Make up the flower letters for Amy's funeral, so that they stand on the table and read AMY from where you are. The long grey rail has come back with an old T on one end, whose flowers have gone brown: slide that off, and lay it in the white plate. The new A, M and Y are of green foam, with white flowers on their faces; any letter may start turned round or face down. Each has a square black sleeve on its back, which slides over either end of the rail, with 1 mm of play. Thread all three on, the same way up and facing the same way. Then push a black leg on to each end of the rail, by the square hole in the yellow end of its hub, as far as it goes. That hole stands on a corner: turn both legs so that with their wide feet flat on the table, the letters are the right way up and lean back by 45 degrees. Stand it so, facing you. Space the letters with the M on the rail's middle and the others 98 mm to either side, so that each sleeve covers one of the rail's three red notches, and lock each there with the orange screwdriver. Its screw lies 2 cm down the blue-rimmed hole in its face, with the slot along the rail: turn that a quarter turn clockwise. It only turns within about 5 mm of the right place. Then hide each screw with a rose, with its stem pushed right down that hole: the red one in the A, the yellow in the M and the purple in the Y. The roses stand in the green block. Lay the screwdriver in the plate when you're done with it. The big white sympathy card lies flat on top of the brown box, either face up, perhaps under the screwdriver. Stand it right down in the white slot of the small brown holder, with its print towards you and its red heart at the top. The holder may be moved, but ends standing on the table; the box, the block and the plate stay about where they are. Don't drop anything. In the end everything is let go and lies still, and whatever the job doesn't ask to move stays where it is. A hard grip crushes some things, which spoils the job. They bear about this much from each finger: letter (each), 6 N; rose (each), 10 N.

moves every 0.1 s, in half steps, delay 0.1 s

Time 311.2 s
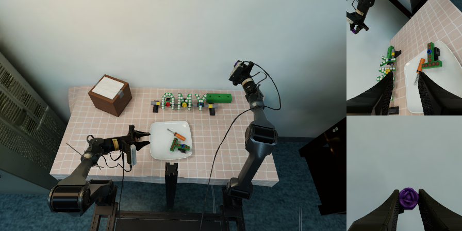C557 R584685446480510597531406516026 L479707351587531539499580440034

R379632456471450504500
R379630442470450506500
R380628431469450507500
R383622417466450510500
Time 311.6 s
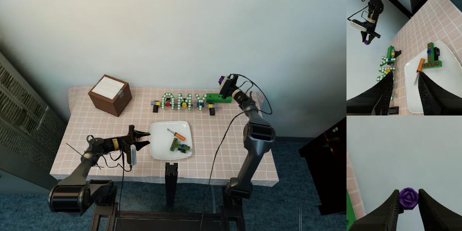C557 R564711436454527585526413542026 L479707351587531539499580440034

R387620406464450511500
R398604403465454513500
R408592405468456513500
R429566422474466513500
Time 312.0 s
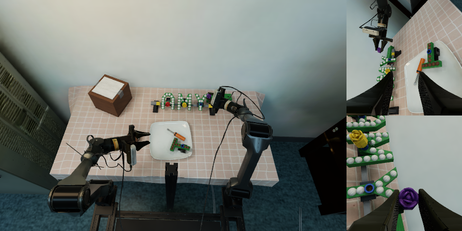C557 R551727423438538569519422560026 L479707351587531539499580440034

R443548438480472510500
R463536471488482508500
R475530496493488507500
R480520502497492506500
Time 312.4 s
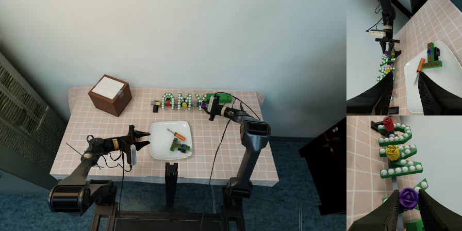C557 R546735418431541560516428568026 L479707351587531539499580440034

R483506499498492504500
R483496496500492503500
R483492494501492504500
R485494492501492504500
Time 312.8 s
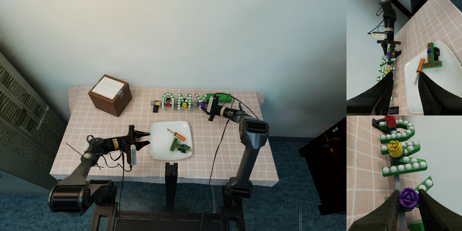C557 R546736419431541559516429568026 L479707351587531539499580440034

R483496491500492503500
R486498494500494503500
R490498495
R496498498
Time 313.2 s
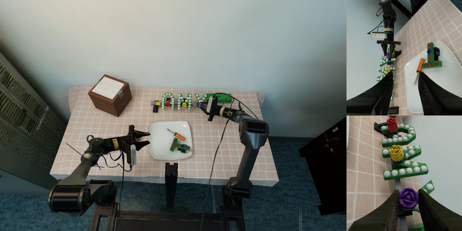C557 R544735418428540557515429569026 L479707351587531539499580440034

hold
hold
hold
R503504506497502500500
R505508509497504500500
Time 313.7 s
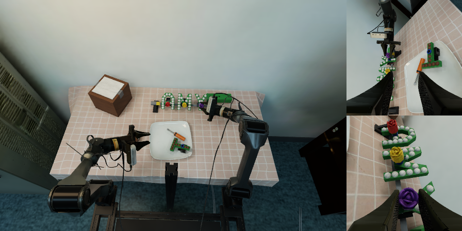C557 R544735418428540557516429569026 L479707351587531539499580440034

R505512512496504501500
R505514514496504498500
R505516517496504498500
R505516517496504498500
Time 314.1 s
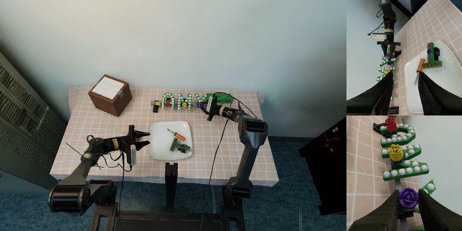C557 R544737420428540557517431570026 L479707351587531539499580440034

R505514512496504498500
R505514506497504497500
R503510503
R504508502
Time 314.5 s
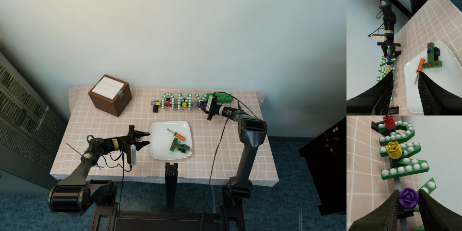C557 R544738420428540557518431571026 L479707351587531539499580440034

R504506502
R504506502
R504506502
R504504502
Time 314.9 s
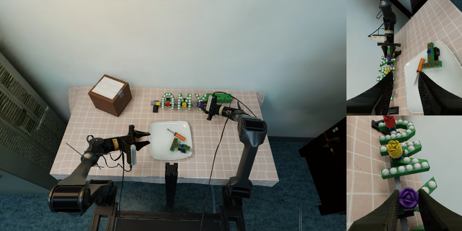C557 R544738421429541557517431571026 L479707351587531539499580440034

hold
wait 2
R501504504
R501508507
R502510509
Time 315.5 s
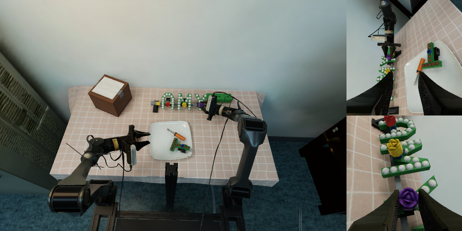C557 R544739421429542557517432571026 L479707351587531539499580440034

R502510511
R501506510
R501504507
R501504504
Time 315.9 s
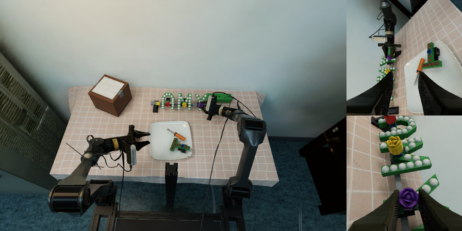C557 R544740422429541557517431570026 L479707351587531539499580440034

R501504504
R501504504
R501504504
R500504503
hold
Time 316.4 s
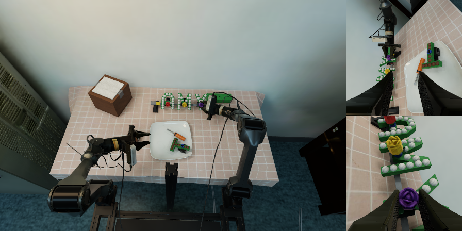C557 R544740422429541558517431570026 L479707351587531539499580440034

hold
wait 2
R500502500500500497517 L495490527503492500500
R500502500500500497517 L489482553504484499500
R500496500501500499509 L474466599506468497495
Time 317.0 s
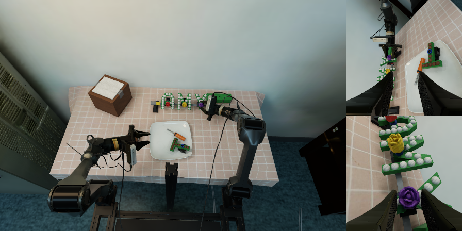C557 R545742422430543558517432571042 L478706353586530542501581441034

R499488499 L461454633507456496495
R510482488 L449446652506448495493
R522474477 L442444659505444493495
R536466465 L433442658503442489494
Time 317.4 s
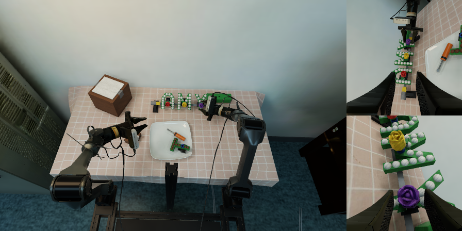C557 R546741421431543558518432571042 L469698379571526566519582446025

R547462454 L426442657502440487500
R545464454 L419444652499440484493
R539466456 L413444647498438483495
R521476470 L406450643495436477492
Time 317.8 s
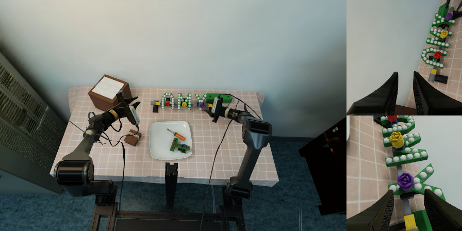C557 R553737416431543559517431570042 L458690402551522583539581455018

R508482482 L397452640494434476494
R501488489 L390462635490430468493
R498488489 L385468629487428465495
R499488490 L378488625481424455491
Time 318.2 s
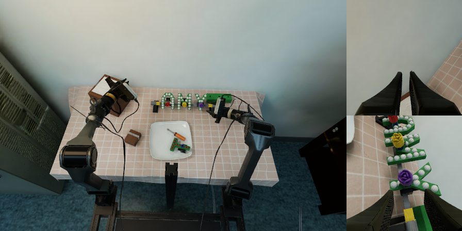C557 R555736415431542558517431570042 L439685425518521596564571472006

R499488490 L376502619477420448494
R499492493 L386534604467416438500
R499496496 L398560590461416427500
L441590562453426421500
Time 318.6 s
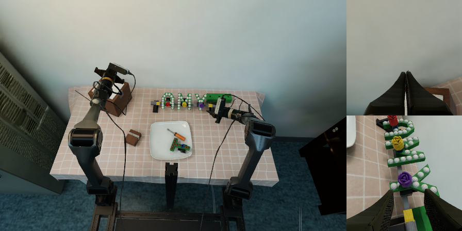C557 R554734414430542558517431570042 L417691444481537591590543501000

L475606544450436421500
L505592520456454434500
L522574507464468446500
L524536500479484468500
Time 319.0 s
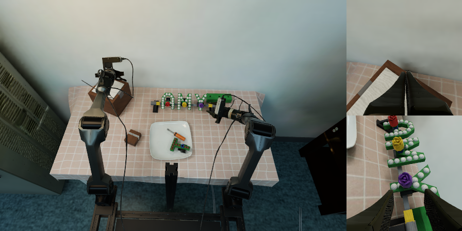C557 R554734414430542558517431570042 L415711449476569568596508525000

L517508498491494484500
L510490499
L507484502
L506484500
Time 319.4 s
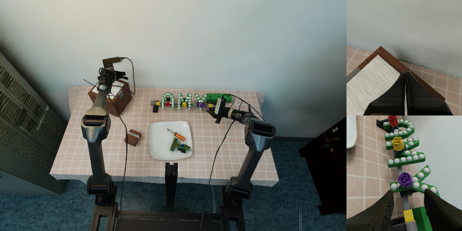C557 R554734414430542558517431570042 L416713448478572565596505527000

L506486500
L506488500
L503488500
L503492500
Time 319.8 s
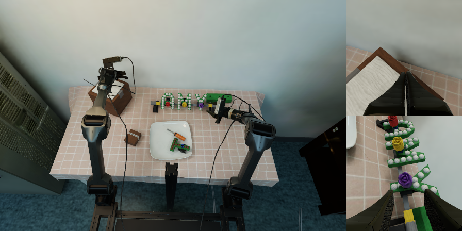C557 R554734414430542558517431570042 L416712448478572566596505527000

L501494499
L501494499
L500496500
L500496500
L500496500
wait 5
L496518517503500500500
L494538535504500502500
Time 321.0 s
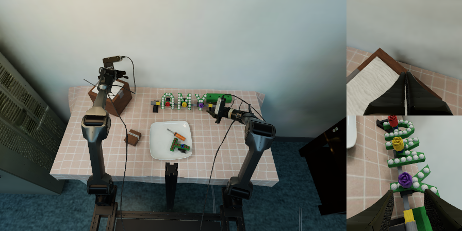C557 R554734414430542558517431570042 L417711449478571567596504527000

L492554545
L491566549504498502500
L491556535
L493542522
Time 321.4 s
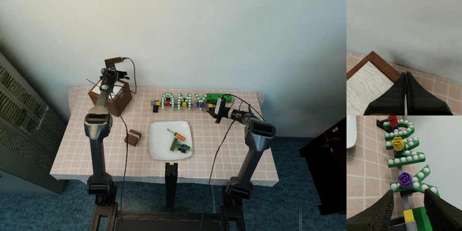C557 R554734414430542558517431570042 L416720455478571567596504527000

L494530514
L495530510
L493532501
L492532494
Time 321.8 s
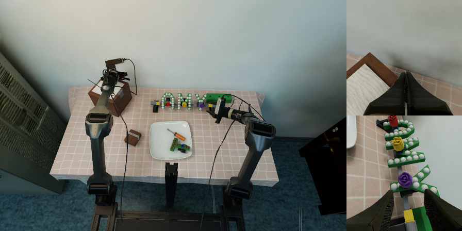C557 R554734414430542558517431570042 L416722456478570568596504527000

L487526482
L483512472
L479512462
L472512461
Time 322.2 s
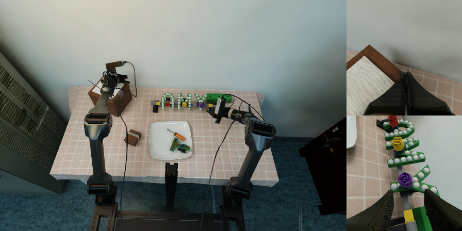C557 R554734414430542558517431570042 L416723452479570569597504526000

L467514457
L465516456
L465518456
L467520455
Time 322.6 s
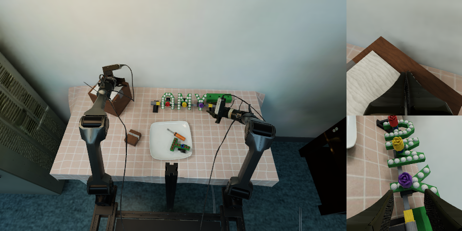C557 R554734414430542558517431570042 L412722444479569569596503527000

L470508465
L476498473
L482480484
L488462490
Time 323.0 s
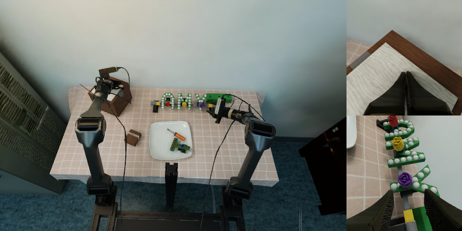C557 R554734414430542558517431570042 L410720441478569569596504527000

L490474492
L489486497
L489498497
L489504497
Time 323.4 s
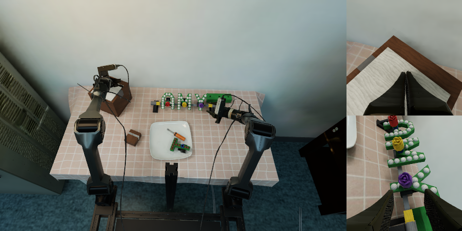C557 R554734414430542558517431570042 L410716440478569569596505526000

L487504498
L489504499
L490502498
L496502498
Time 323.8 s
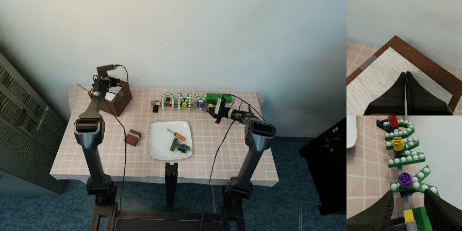C557 R554734414430542558517431570042 L409716440478570568596504527000

hold
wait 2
L506504519
L514506536
L523510555
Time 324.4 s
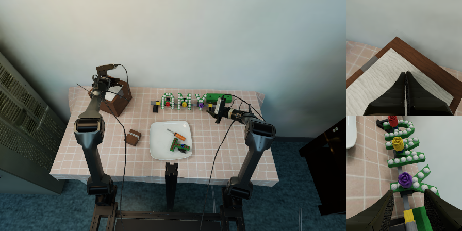C557 R554734414430542558517431570042 L409715444477569569596504528000

L530518562
L533522557
L529524547
L519528526
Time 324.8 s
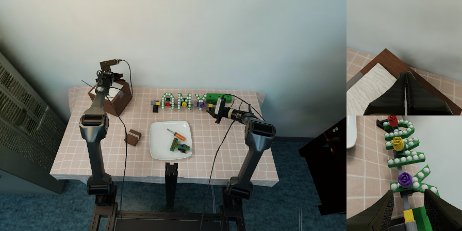C557 R554734414430542558517431570042 L412718452478569568596504528000

L512530513
L508530506
L507528505
L510530505
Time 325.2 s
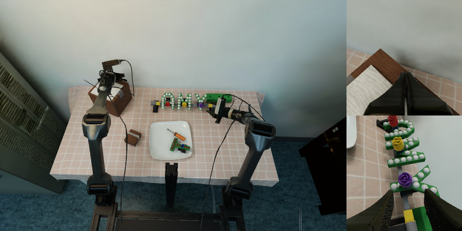C557 R554734414430542558517431570042 L412720453477570568596504528000

L510530505
L510526505
L510520505
L511514506
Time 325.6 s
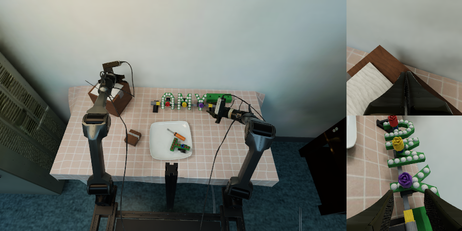C557 R554734414430542558517431570042 L412723453477570567596504529000

L511512506
L511512506
L511510506
L508510503
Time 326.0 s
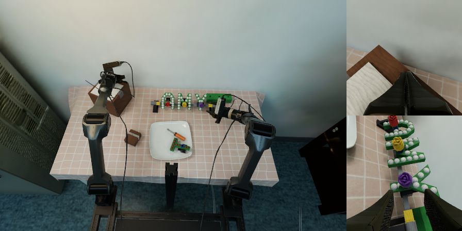C557 R554734414430542558517431570042 L413723453477569568596504528000

L507510502
L503510500
L501510499
L500508497
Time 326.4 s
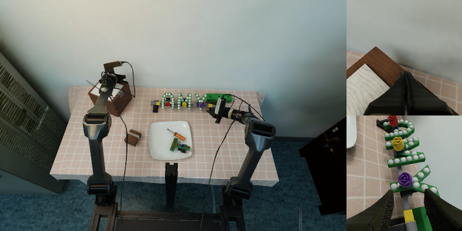C557 R554734414430542558517431570042 L413723454477569569596504528000

L500508497
L500508497
L500508497
L500508497
L500508497
L500508497
L500506497
L500506497
L500506497
L500506497
L500506497
L500506497
L500506497
L500504497
L500504497
L500504497
L500504497
L499504499
L497506494
L496508490
L492508485
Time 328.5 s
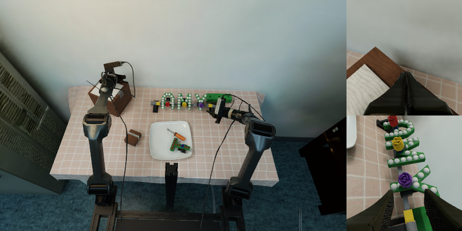C557 R554734414430542558517431570042 L414723454478568570596504527000

L491508484
L488508481
L487506480
L484508479
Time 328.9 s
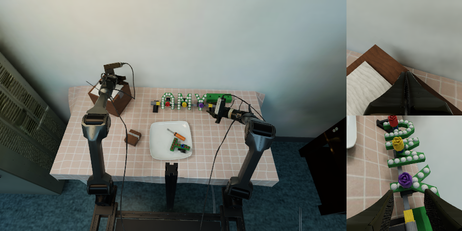C557 R554734414430542558517431570042 L414723451479567571597504526000

L484508479
L480508478
L477508478
L476508476
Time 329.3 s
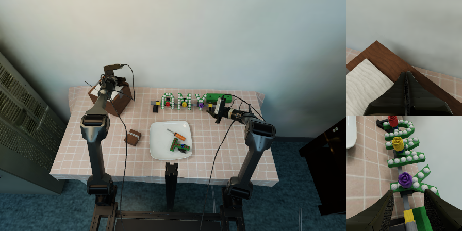C557 R554734414430542558517431570042 L414723449479567571597504525000

L473508476
L473508476494496500500
L470508476494496500500
L470508476
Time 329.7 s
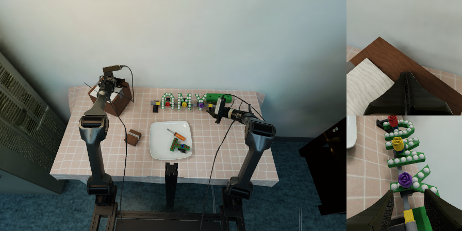C557 R554734414430542558517431570042 L414723447480567571597503525000

L469508475
L469508475
L469508475
L469508475
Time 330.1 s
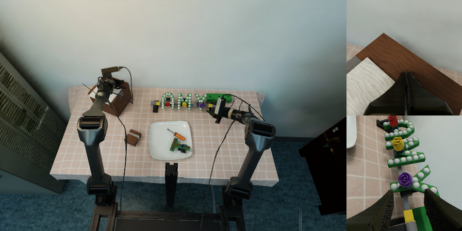C557 R554734414430542558517431570042 L413723444480568571597503525000

L469508475
L471508480
L474508486
L475508490
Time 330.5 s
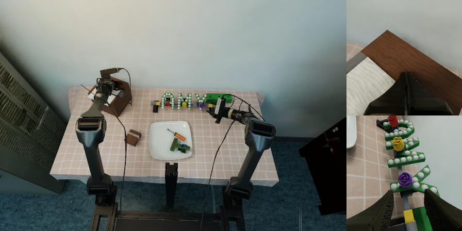C557 R554734414430542558517431570042 L412723442480568571597503525000

L475508490
L475508490496496501500
L475508490
L479508492
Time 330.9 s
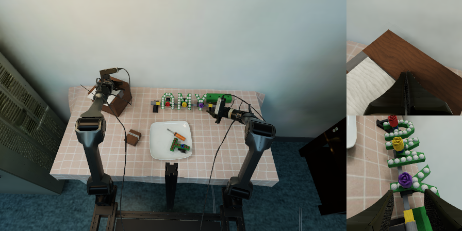C557 R554734414430542558517431570042 L411723442480568571597503525000

L483508494
L487508495
L489508497
L490506495
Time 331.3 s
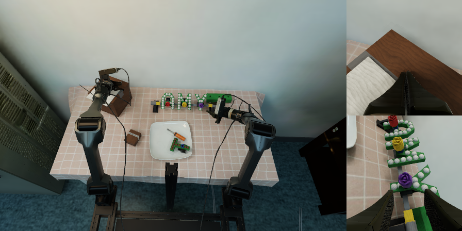C557 R554734414430542558517431570042 L410723441479568570597503526000

L492506497
L496506498
L499506499
L499506499
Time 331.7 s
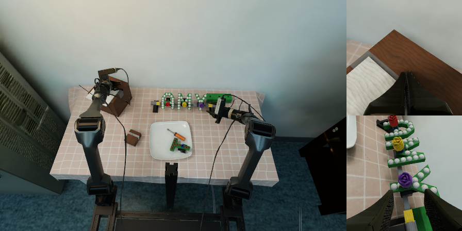C557 R554734414430542558517431570042 L409723441479568570596503526000

L499506499
L499506499
L499506499
L499506499
L499506499
L499504499
L499504499
L499506499
L499490499
L500476497
L489456497500500503500
L483436496504502507500
L445420499514512530514
